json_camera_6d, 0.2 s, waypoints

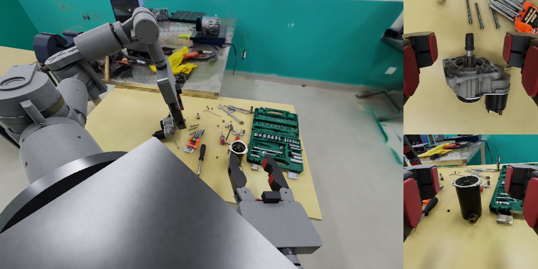R 172 94 625, -5 -60 80, 99 6 11, 106. L -105 -89 889, 16 58 80, 11 79 -60, 106. Base. Head 46 48. Camera 690, 0 -67 -75
{"right": {"position": [0.172, 0.094, 0.625], "rotation": [0.109, -0.797, -0.593, 0.993, 0.056, 0.108], "gripper": 0.106}, "left": {"position": [-0.105, -0.089, 0.889], "rotation": [0.980, -0.190, -0.062, 0.115, 0.789, -0.603], "gripper": 0.106}, "base": [0.000, 0.000, 0.000], "head": [0.798, 0.842]}

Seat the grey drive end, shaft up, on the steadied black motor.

{"right": {"position": [0.175, 0.104, 0.650], "rotation": [0.052, -0.800, -0.598, 0.998, 0.017, 0.064], "gripper": 0.106}, "left": {"position": [-0.105, -0.089, 0.889], "rotation": [0.980, -0.189, -0.062, 0.114, 0.790, -0.603], "gripper": 0.106}, "base": [0.000, 0.000, 0.000], "head": [0.798, 0.843]}
